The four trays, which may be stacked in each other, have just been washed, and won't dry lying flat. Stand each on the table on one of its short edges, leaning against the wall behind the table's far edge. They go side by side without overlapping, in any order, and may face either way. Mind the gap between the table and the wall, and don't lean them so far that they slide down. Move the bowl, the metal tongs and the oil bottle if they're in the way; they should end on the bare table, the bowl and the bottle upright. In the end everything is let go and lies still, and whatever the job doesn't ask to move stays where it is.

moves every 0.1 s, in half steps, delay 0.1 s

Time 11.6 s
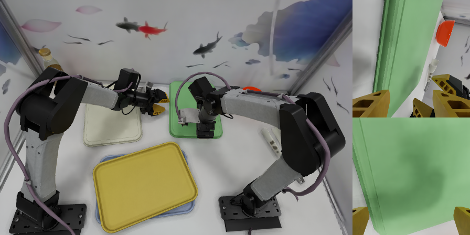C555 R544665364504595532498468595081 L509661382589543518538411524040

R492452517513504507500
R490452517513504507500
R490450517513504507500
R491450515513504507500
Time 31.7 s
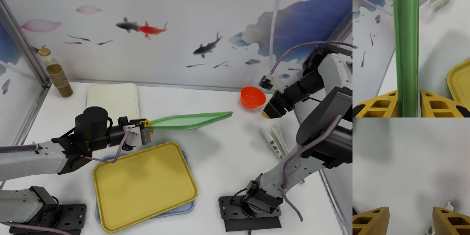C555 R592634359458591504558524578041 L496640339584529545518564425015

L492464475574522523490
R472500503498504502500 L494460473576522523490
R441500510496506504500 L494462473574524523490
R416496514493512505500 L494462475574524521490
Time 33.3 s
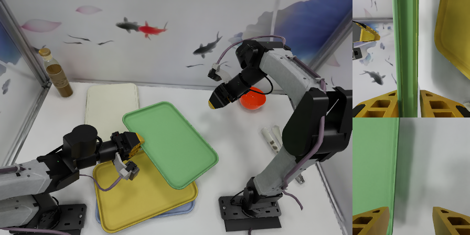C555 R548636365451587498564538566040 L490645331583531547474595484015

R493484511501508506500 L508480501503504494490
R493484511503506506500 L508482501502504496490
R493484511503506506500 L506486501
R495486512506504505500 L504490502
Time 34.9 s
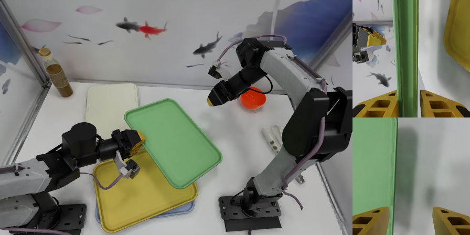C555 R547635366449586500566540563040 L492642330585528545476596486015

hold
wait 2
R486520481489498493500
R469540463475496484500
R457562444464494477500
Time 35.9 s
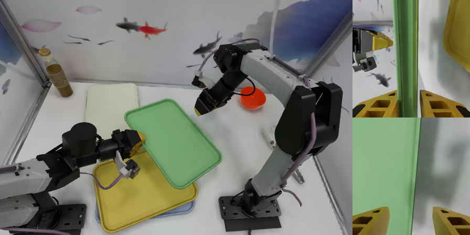C555 R537641358458589484566542562040 L492642330585528545476596486015

R493574471481504486500
R495574471481504488500
R495574471483502488500
R498562474483502488500
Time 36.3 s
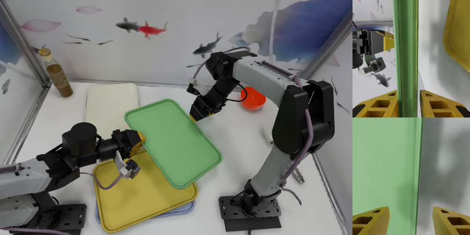C555 R534647356460590482568542560040 L492642330585528545476596486015

R504548474483502488500
R508540479485502491500
R508538481485500491500
R508538481487500491500
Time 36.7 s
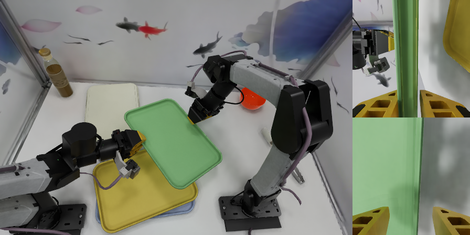C555 R534650355461590481569542559040 L492642330585528545476596486015

R508538481487500491500
R508532483489500491500
R505518490492500495500
R502508496498500498460
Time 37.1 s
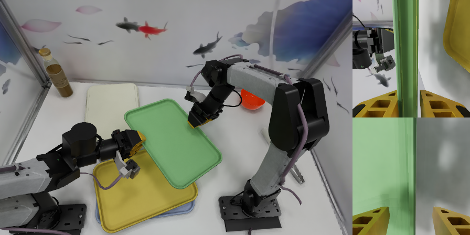C555 R534654353464590477570543556040 L492642330585528545476596486015

R500502498498500500460
R500500498500500500486
R498500498500500500493
R498500498500500500493
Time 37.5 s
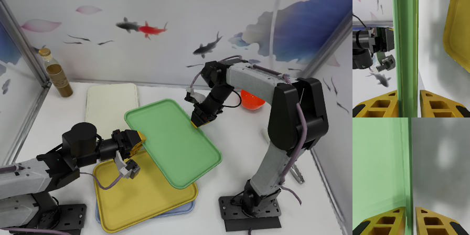C555 R535654353465590476571543556008 L492642330585528545475596486015

R498500498500500500493
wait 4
L498500500500498500523
L498500500500498500523
L498500500500498500518
R499492506 L496506498
R497492506 L496506498
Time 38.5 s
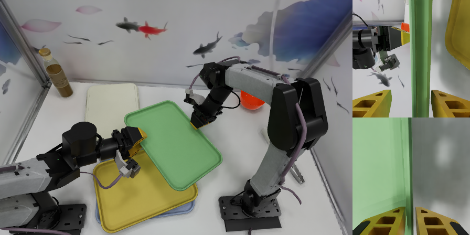C555 R535655352467591476572541556008 L492641331585527545476596487037

R497492506 L498506498
R497492506 L498506498
R498492504 L498508498
R496492504 L473500483
R496492504 L448494471
R510482525514506505493 L436500478487490505506
R524470546526514506493 L438516492479482510506
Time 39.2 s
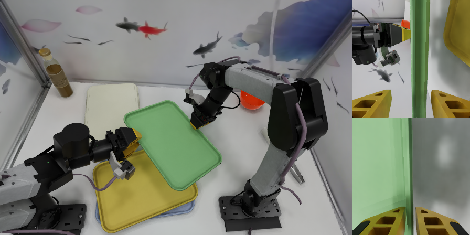C555 R535655352466591475571542556008 L486639329583528548476596485039

R543452576543522510493 L444536515462466517511
R558438586553528509493 L448534539456452518509
R566438587556532507493 L446528557454442520513
R571446579552534505493 L442530563452436522509
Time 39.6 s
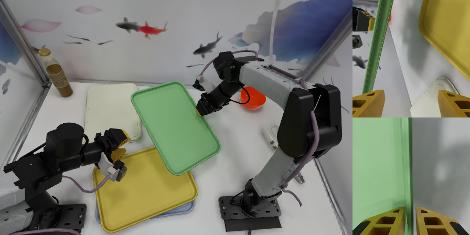C555 R540648366457590503575534557008 L477645329571547552469587462053

R573458575550534505493 L440536561450432521512
R576464571550536505493 L440536561450432521509
R574468565548536507493 L438536560450430521513
R571472561544536506493 L438536558450432521509
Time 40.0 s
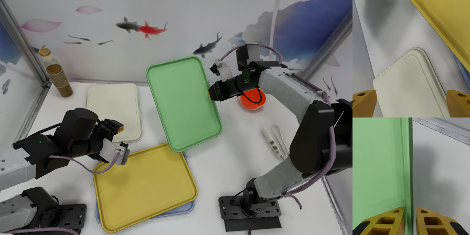C555 R550639382455580540582520554008 L468652336543573552474566429069

R560480544533532507493 L441536555452432522513
R549486531524528506493 L443534555454432524509
R533494511510520503493 L445536551456436522511
R522496502504514500493 L445536549458438522507
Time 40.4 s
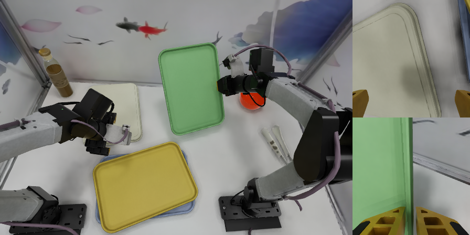C555 R557636391458568560588513547008 L459659343514592537493538408085

R516496500502512500493 L456528538466450517507
R516496500502510500493 L467522531475460512500
R516494500504510500493 L480514518487476507500
R516494500504510498493 L487510509494486503500
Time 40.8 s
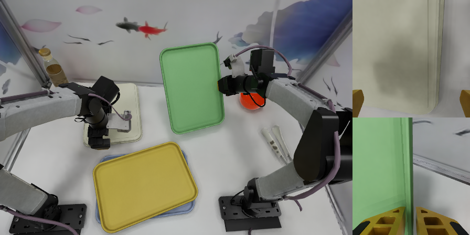C555 R558636391458567561588513545008 L453663349498598521513521403093

R512494499502510498493 L492508501496492502500
R508496499500506498493 L492506501494494501500
R506500501 L492506501494496501500
L494506501496496502500
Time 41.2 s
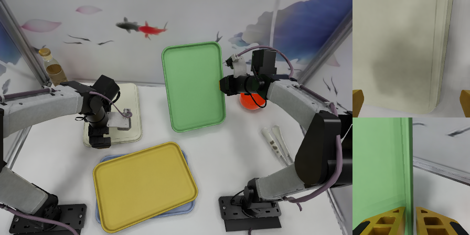C555 R559635391461567564590512542008 L453663349497598520516520403093

L496508500
L498504500
hold
hold
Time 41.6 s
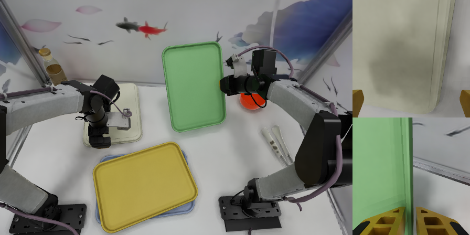C555 R559635391462567564590512542008 L452664349496598519517519403093

hold
hold
R513498513512506503493 L500522502
R526494527524512504493 L498542502
R544488542535522507493 L496550500
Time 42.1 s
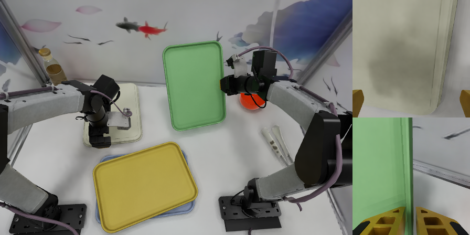C555 R561635393462563568591510541008 L453664351497598520518520404093

R556486549541528510493 L492554483494500503500
R563488552543532512493 L494546483494502503500
R565498552539534512493 L494542483
R550524569523528510493 L494532483
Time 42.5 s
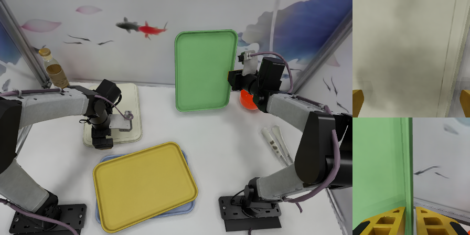C555 R569628403471535589595503531008 L453670352496598520518520404093

R538548584509522511493 L494522483
R524558583499514508493 L493516485
R516536582500510504493 L495514485
R510516561504508502493 L495514485
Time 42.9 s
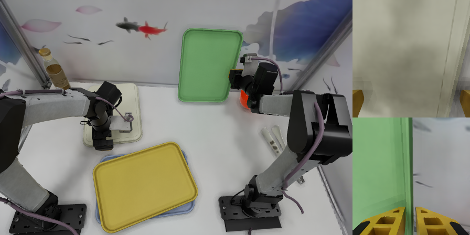C555 R574637413477529593597505522008 L453672351496598519518520404093

R508514545508506501493 L495514485
R505512529506504501493 L495512489
R504510522 L499506494
R502506518 L500502496
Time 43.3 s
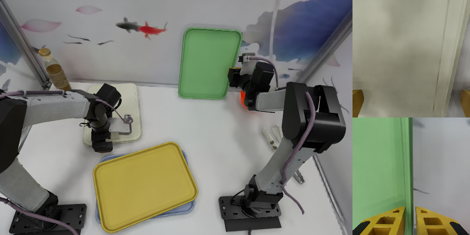C555 R575639418478527594598505521008 L452673350496598518518519403093

R502506518
R502506518
R502506516
R503506512498504500517
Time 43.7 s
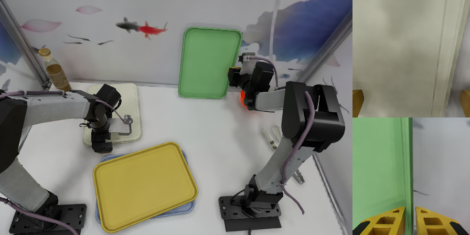C555 R575639419478526594598505521008 L452674350496598518518518403093

R501506508498502500517
R500504504498502500512
R500508500
R500508498
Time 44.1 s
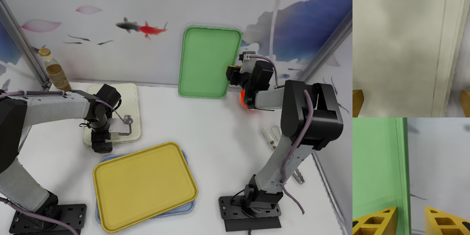C555 R576638420479525594598506520023 L452674349496598518518518403093

R500508498
R507500469
R516492439496500500500
R535502429474506504500
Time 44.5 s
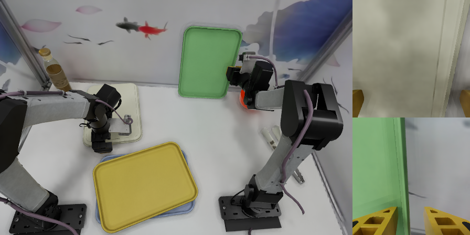C555 R576640419480528594598506519023 L452674349496598518518518403093

R558500437459512508500
R572496457453518512506
R575484475455520512506
R576478483455522514507
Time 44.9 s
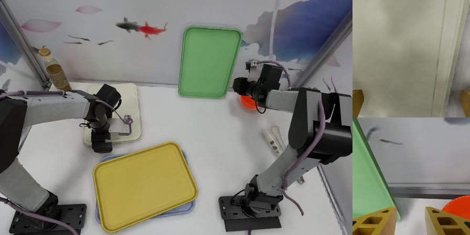C555 R584648408485554583599514509026 L452674349496598518518518403093

R578482485453522512500
R582500488449524511505
R582524486443524513500
R582532484439524512505
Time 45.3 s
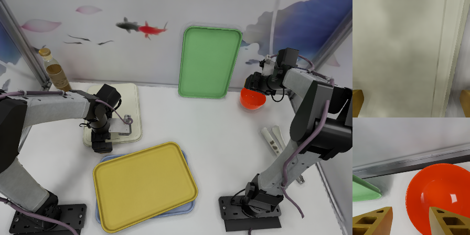C555 R597649402489582556597522487035 L452674349496598518518518403093

R584528484441524512500
R582522488447522509500
R577524489451522507500
R561520494461516504500
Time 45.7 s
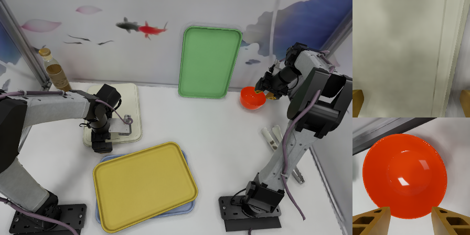C555 R609654397486597520592521466038 L452674349496598518518518403093

R549518497472514503500
R530508499486508501500
R518502502
R510498499
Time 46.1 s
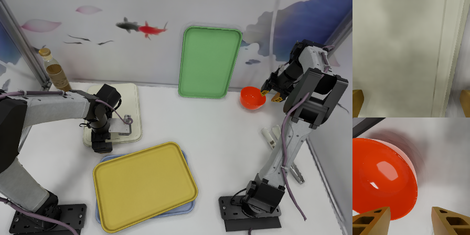C555 R616657397485599505589516458038 L452674349496598518518518403093

R506498497
R504500496
R504502496
R504502498
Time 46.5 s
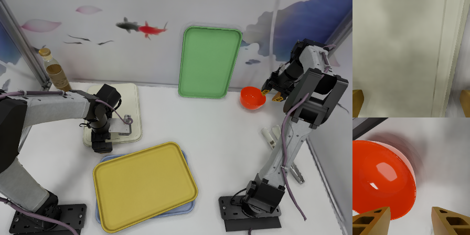C555 R616657397485599505589516458038 L452674349496598518518518403093

R502502498
hold
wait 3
R497524506 L499502508
R497548512 L499504514
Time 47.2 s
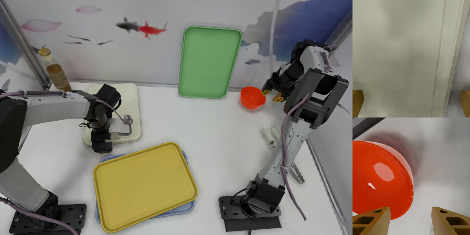C555 R617657397485599505589516457038 L452674349496598518518518403093

R493566509 L496504520
R484576497494500503500 L492504525500504500500
R483556490494498503500 L487504531500506500500
R485532491496498504500 L483504533500508500500
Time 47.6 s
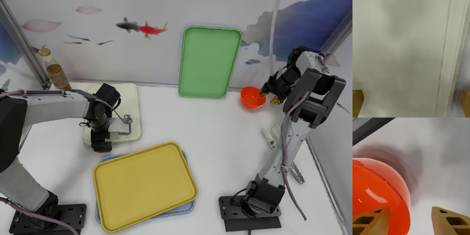C555 R618665399486599507589516456038 L451674351496598518516519403093

R489514493 L481504532498508500500
R488510497 L481504532498510500500
R486510497498498502462 L483504535500510500500
R486510497498498502462 L483504533500510498500
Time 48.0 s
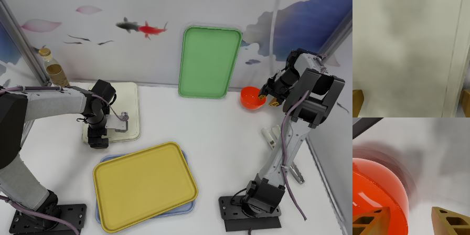C555 R618667398486599506588516456026 L448674354496598518512519403093

R490508495498498502486 L483504533500510498500
R492508495 L481504532498510498500
R492508495 L483504533498512500500
R492508495 L483504535500512500500
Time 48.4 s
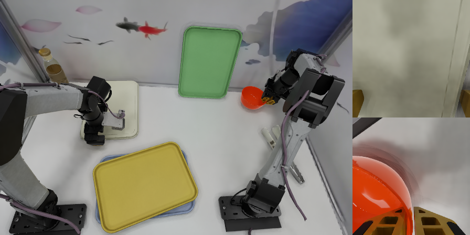C555 R618667398485599506588516456004 L445674357497598519508519402093

R492486495 L483504533500510498500
R492464495 L483502535500510498500
R494452497 L487502535498508498500
R501440512506498499497 L493502533
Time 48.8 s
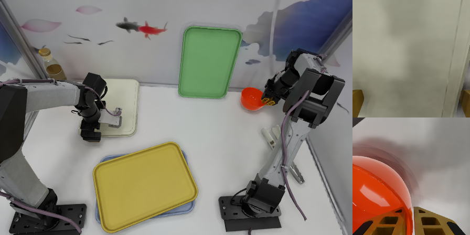C555 R617666396484599502588516456004 L442674361498598519503519402093

R502450520510498497497 L499500532
R502464518508500497497 L501498534
R499474512506500499497 L501498532
R499474512506498499497 L503498530
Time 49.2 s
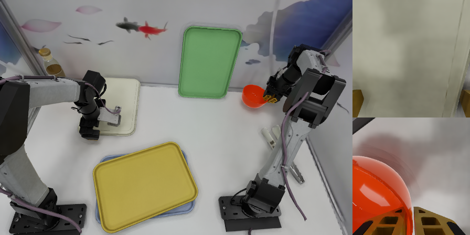C555 R617662397484599503588516456004 L441674362497599516500516401094

R501474512506498499497 L503498528505498494500
R501476514506498497497 L503498528505498494500
R499482512506500499497 L503498528505498494500
R497490506 L503498528505498494500
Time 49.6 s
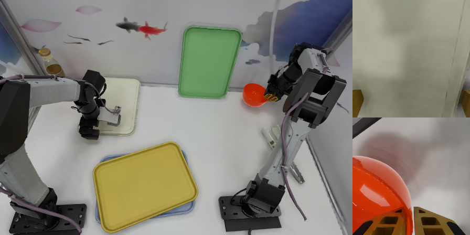C555 R617660397484599504588516456004 L441674362497599516500516401094

R498492504 L504498526504498496500
R498492504 L506498527504498496500
R498492504 L504498526504498496500
R498494502 L504498526504498496500
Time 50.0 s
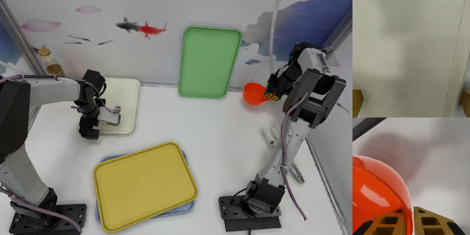C555 R617660398484599505588516456004 L441674362497599516500516401094

R500494502 L504498526506498497500
R500494500 L504498526506498497500
R500494500 L504498526504498496500
R500496500 L504498526504498496500
R502496500 L504498526506498497500
L504498526506498497500
L504500526506498497500
L504498526506498497500
L504498526506498497500
R487490463500496498497 L504498526506498497500
R473484427500494498497 L504498526506498497500
R453474379500490500497 L504498526506498497500
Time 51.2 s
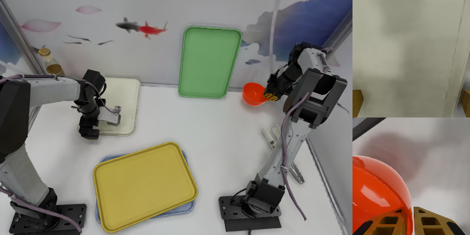C555 R616660395484599505588516456004 L441674362497599515500516401094

R445466358502488498497 L504498526506498497500
R440484344502484498497 L504498526506498497500
R441508342500484498497 L504498526506498497500
R441538342496484500497 L504498526506498497500
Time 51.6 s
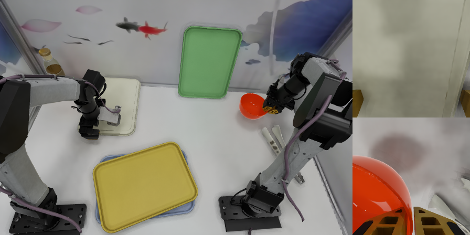C555 R606654372485599506590516460004 L441674362497599515500516401094

R442554344496484502497 L504498526506498497500
R457560377496486502497 L504498526506498497500
R468558411496488500497 L504498526506498497500
R484558452498490500497 L504498526506498497500
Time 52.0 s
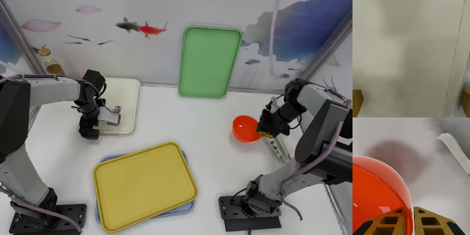C555 R597660350485599506592516466004 L441674362497599515500516401094

R493560469496494502497 L504498526506498497500
R498546480494496501497 L504498526506498497500
R496532480492496501497 L504498526506498497500
R496526480492496503497 L504498526506498497500
